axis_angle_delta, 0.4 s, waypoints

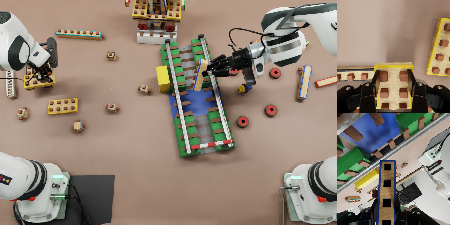R 401 -115 181, -15 92 -35, -85 6 52, 32. L 434 549 86, -2 2 -100, -98 -21 2, 45. Camera -93 19 1035, 35 1 -94, 0 -100 -1

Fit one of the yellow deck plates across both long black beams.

right position: 0.0 0.0 0.0; rotation: -0.90 -0.13 0.41 0.1; gripper: 0.0
left position: 1.2 3.6 -0.3; rotation: -0.69 -0.52 0.50 2.2; gripper: 0.6
